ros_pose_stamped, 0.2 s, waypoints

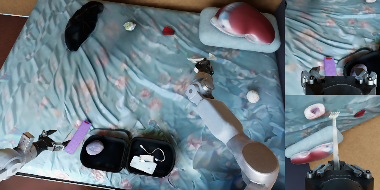R 859 -301 347, 90 -19 -39, 34 87 36, 13. L 399 343 227, 61 -28 -74, -42 -91 0, 87. Camera 141 -80 1251, 46 7 -89, 15 -99 0
right_pose: {position: {x: 0.8592, y: -0.3015, z: 0.3469}, orientation: {x: 0.248, y: 0.795, z: 0.052, w: 0.552}}
right_gripper: {position: 0.0133}
left_pose: {position: {x: 0.3989, y: 0.3427, z: 0.2269}, orientation: {x: 0.911, y: -0.202, z: 0.350, w: 0.075}}
left_gripper: {position: 0.0872}

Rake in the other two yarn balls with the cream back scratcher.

right_pose: {position: {x: 0.8668, y: -0.3230, z: 0.3653}, orientation: {x: 0.142, y: 0.824, z: -0.063, w: 0.545}}
right_gripper: {position: 0.0000}
left_pose: {position: {x: 0.3987, y: 0.3417, z: 0.2267}, orientation: {x: 0.913, y: -0.206, z: 0.344, w: 0.073}}
left_gripper: {position: 0.0874}
